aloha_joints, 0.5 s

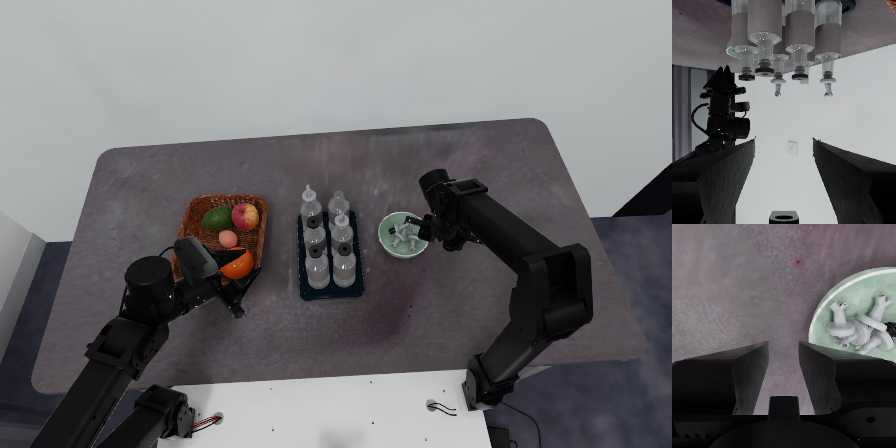R joints 9 94 68 -54 12 37, 330 -289 96, 16 -15 -97, 46 89 -6, 24. L joints -19 44 37 -15 29 12, 238 131 250, 57 -74 -34, 79 61 0, 50. Camera -93 -15 920, 51 -3 -86, -9 -100 -1
[-0.330, 0.767, 0.639, -0.261, 0.506, 0.215, 0.57, 0.158, 1.647, 1.194, -0.939, 0.217, 0.637, 0.27]

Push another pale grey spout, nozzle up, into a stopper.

[-0.330, 0.767, 0.639, -0.261, 0.506, 0.215, 0.57, 0.155, 1.686, 1.238, -0.973, 0.278, 0.685, 0.28]
